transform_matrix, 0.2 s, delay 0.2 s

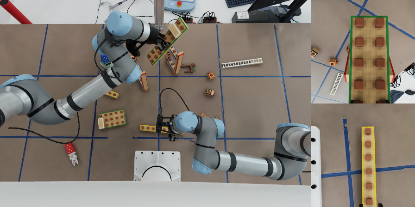R 244 -66 114, 2 16 -99, 99 -11 0, 25. L 629 -37 355, 30 -54 -79, 87 49 0, 46. Camera 143 -10 1103, 24 2 -97, 1 -100 -2
right matrix: 0.104 0.994 0.019 0.244 0.982 -0.106 0.157 -0.066 0.158 0.003 -0.987 0.114; gripper: 0.025
left matrix: -0.382 0.874 0.300 0.629 0.688 0.486 -0.538 -0.037 -0.616 0.001 -0.787 0.355; gripper: 0.046

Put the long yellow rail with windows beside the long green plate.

right matrix: 0.104 0.994 0.020 0.246 0.982 -0.105 0.156 -0.050 0.157 0.003 -0.988 0.088
left matrix: -0.360 0.878 0.316 0.629 0.670 0.479 -0.567 -0.034 -0.649 0.007 -0.761 0.321; gripper: 0.006
